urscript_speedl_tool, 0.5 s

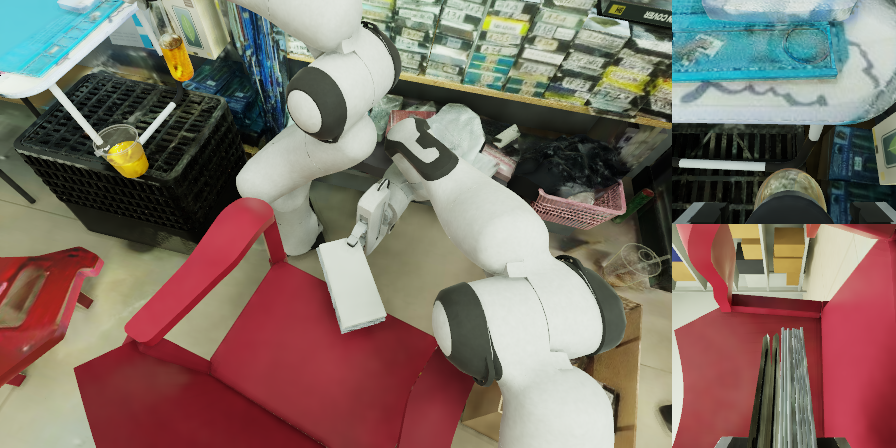R 41 661 376, -58 2 -82, 1 100 1, 25. L -382 386 820, -31 94 10, 27 -1 96, 54. Camera 997, 1 84 54, 100 -1 0

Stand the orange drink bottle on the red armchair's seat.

speedl(in_tool([0.001, 0.000, -0.001, 0.00, 0.00, 0.00]), a=5) # right
rq_move(255) # right
speedl(in_tool([-0.001, -0.001, -0.001, 0.00, 0.00, 0.00]), a=5) # left
rq_move(212) # left
